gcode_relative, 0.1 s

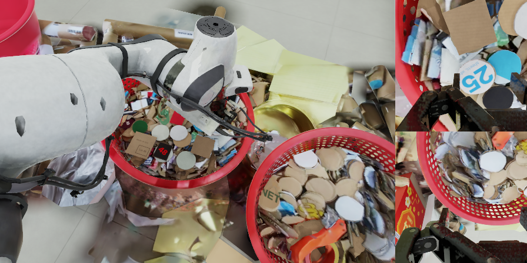R 351 -363 407, 51 1 -86, 1 100 2, 88. L 547 103 213, 3 -1 -100, 33 94 0, 65. Camera 157 5 876, 46 17 -87, 33 -94 0

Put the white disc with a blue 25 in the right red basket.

T2 G91 G1 X1.7 Y-1.4 Z-2.1 A0.0 B0.2 C-0.3 S65.6
